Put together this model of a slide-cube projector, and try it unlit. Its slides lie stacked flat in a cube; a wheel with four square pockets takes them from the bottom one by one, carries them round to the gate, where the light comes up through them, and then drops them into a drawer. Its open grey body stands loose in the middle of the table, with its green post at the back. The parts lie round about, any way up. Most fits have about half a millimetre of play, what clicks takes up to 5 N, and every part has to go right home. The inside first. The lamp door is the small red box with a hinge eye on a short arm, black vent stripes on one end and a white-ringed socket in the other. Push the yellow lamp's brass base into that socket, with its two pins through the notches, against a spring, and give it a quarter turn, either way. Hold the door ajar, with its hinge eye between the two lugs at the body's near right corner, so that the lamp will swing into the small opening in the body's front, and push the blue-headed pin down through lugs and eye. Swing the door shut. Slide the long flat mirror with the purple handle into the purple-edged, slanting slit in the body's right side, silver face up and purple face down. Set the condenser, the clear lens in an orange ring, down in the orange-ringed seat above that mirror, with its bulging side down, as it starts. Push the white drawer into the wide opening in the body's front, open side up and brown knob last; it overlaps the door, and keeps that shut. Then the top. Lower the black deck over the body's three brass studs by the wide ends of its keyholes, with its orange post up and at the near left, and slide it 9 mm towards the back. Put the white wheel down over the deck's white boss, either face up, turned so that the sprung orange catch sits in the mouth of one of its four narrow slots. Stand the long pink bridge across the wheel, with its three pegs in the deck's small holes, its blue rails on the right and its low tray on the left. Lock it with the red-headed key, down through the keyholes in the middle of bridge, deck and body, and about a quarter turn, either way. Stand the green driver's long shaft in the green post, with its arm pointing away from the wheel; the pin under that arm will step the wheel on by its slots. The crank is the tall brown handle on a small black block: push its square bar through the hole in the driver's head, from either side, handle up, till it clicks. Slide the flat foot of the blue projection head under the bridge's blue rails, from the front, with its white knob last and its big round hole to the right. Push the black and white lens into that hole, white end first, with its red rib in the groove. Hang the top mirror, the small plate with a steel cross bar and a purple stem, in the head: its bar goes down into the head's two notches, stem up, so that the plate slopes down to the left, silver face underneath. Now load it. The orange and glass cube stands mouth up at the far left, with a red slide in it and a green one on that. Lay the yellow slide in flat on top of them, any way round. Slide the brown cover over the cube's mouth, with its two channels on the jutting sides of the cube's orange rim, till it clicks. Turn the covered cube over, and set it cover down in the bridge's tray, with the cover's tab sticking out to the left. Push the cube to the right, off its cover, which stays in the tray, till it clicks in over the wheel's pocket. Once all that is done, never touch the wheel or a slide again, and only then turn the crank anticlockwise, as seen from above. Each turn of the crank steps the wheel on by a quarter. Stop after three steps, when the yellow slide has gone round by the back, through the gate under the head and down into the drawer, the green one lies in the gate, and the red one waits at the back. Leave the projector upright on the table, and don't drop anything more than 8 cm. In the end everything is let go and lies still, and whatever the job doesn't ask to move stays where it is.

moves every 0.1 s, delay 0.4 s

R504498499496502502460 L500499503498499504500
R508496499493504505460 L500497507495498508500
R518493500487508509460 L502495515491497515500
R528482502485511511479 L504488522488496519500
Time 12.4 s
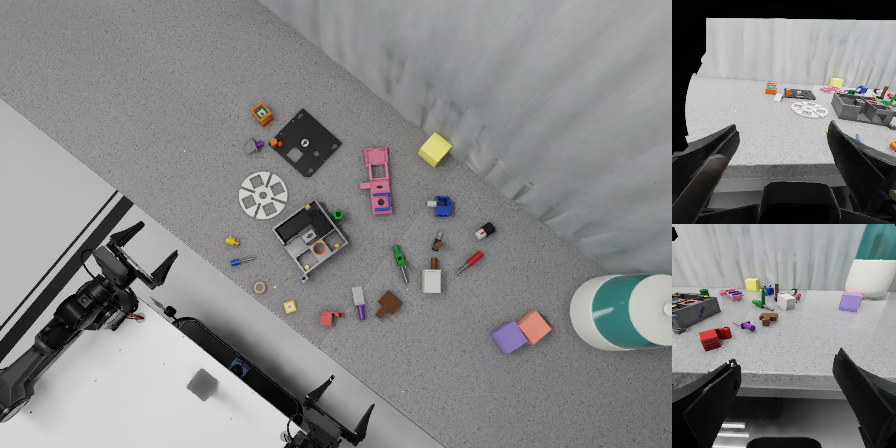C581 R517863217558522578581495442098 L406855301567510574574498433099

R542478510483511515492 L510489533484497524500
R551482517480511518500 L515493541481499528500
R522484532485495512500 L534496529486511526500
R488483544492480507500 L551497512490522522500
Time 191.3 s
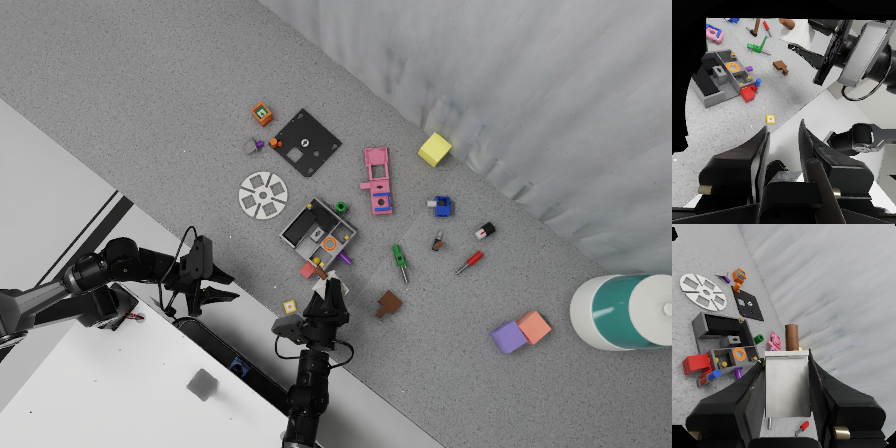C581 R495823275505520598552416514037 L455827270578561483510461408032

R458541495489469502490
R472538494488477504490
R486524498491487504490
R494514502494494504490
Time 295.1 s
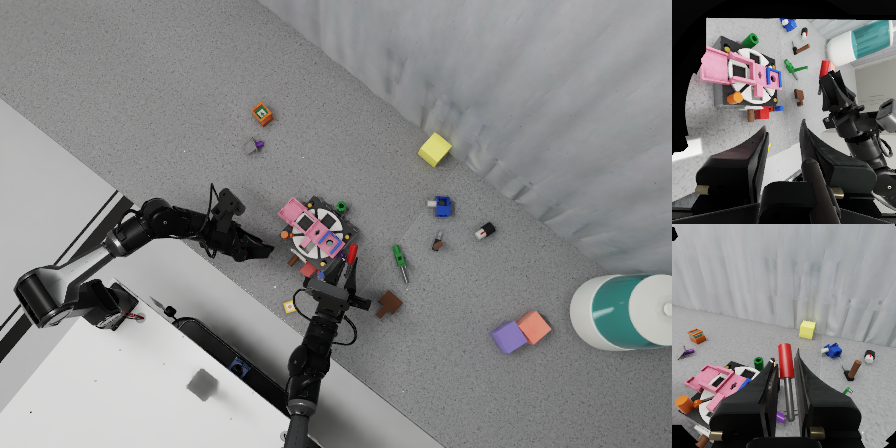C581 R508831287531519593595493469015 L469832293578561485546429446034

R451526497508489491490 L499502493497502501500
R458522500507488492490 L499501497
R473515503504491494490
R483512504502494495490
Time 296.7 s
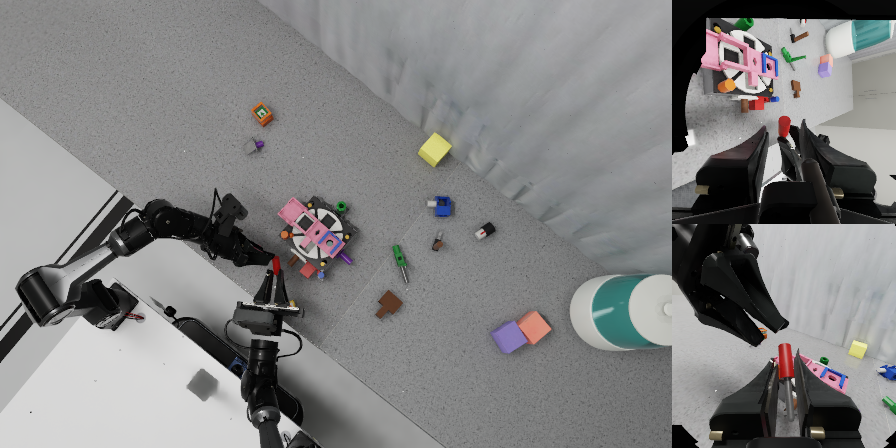C581 R474838282511503599598482490015 L469834289576561478545426449034

L509506497500498502500
L513508496
L515509498501498501500
L514507499
L512506500
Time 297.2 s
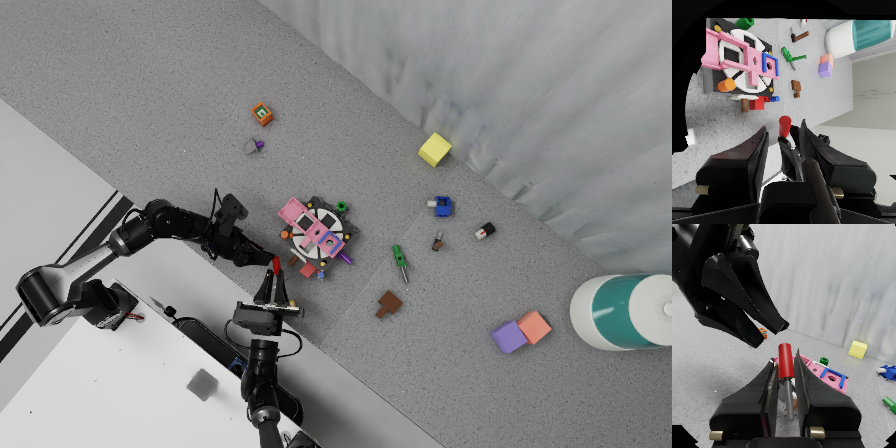C581 R474838282511503599598482490015 L470835288576562477546426451034

L510503501
L508501501
L506499501
L504497501
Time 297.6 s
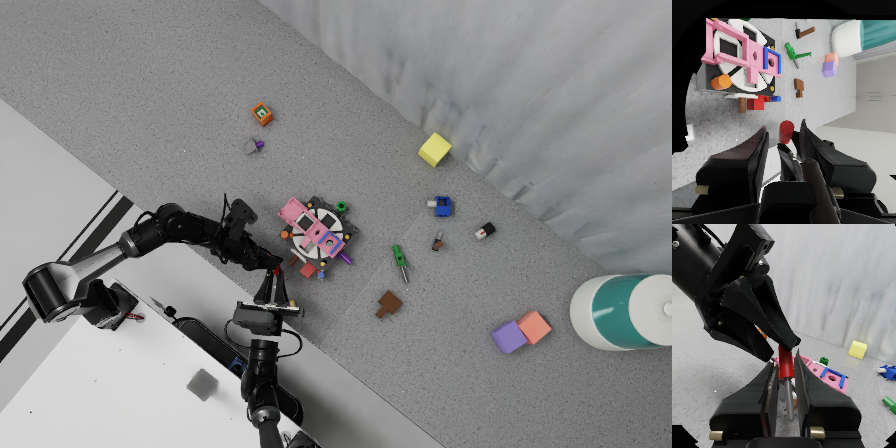C581 R474838282511503599598482490015 L474838286574563478548426452034

L503495501
L502495501
L502495501
L502495501
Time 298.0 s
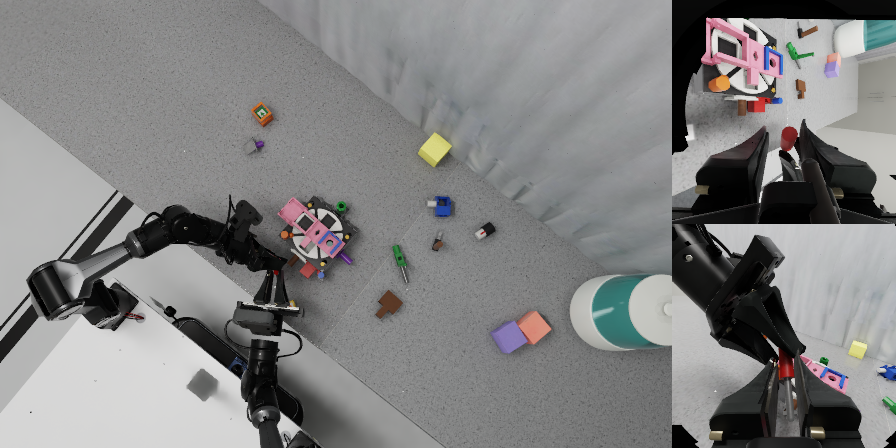C581 R474838282511503599598482490015 L475840287574563478548427452034

L502495501
L501496501
L500497500
hold
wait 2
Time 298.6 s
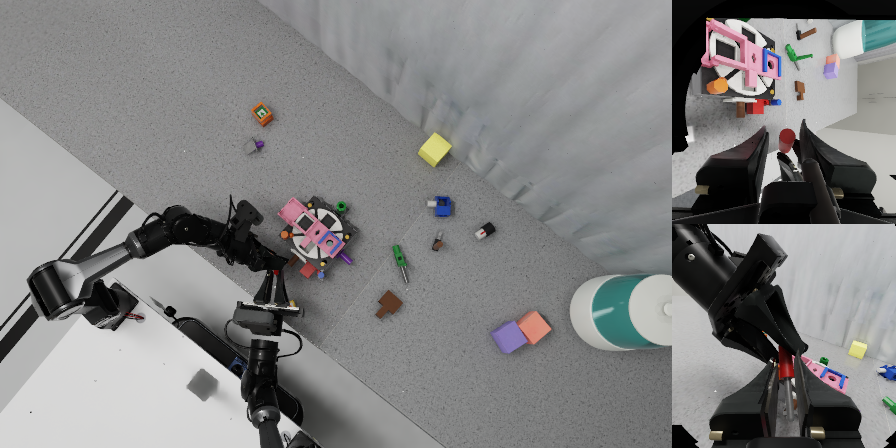C581 R474838282511503599598482490015 L476839287575563479548427452034

hold
L500499500500500500466
L500500500500500500466
L500500500500500500480
L500500500500500500485
L500500500500500500486
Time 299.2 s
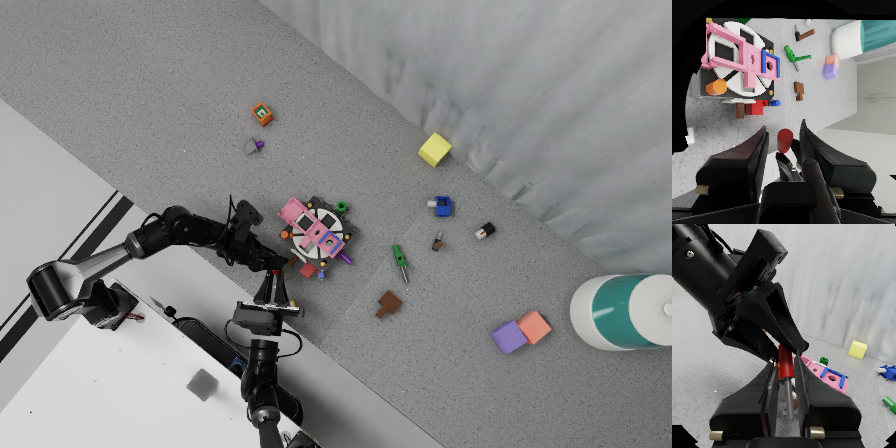C581 R474838282511503599598482490015 L476839287575563479547427451021

L500500500500500500486
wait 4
R500500500500500500517
R500500500499500500517
R500500500500500500514
hold
hold
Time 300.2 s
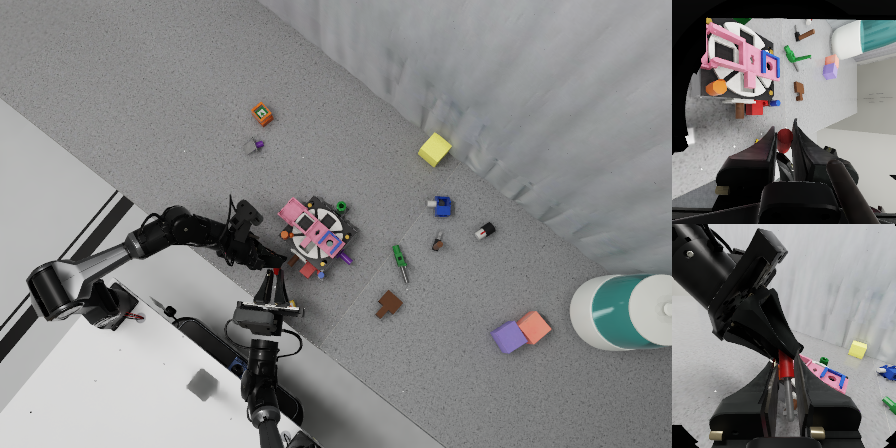C581 R474838282511503599598482490017 L476839287575563479547427451016

hold
hold
R499500491
R498500482
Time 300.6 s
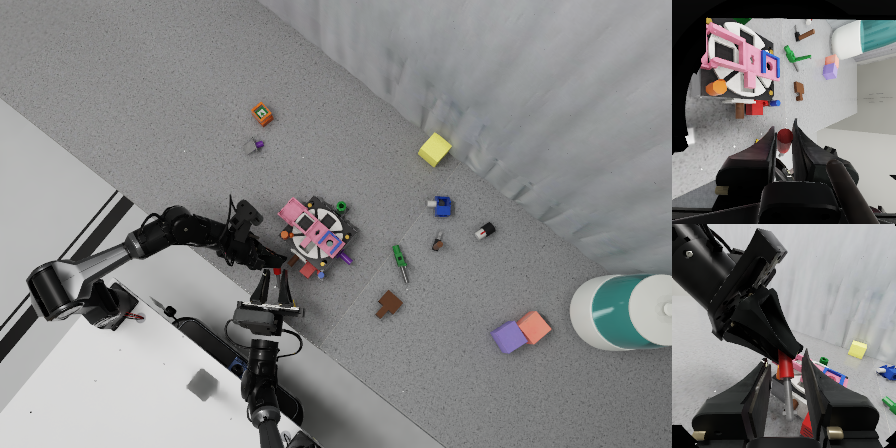C581 R475838282511503599598482490031 L476839287575563479547427451016

R497500475
R496499472
R498499481
R499499490
R499499497
R498500498
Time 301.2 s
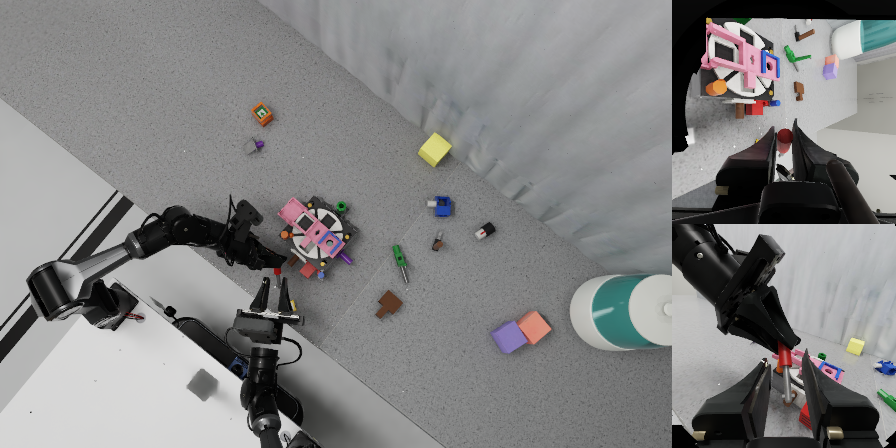C581 R474838276511503599598483490031 L476839287575563479547427451016

R498500499
R498500499
hold
hold
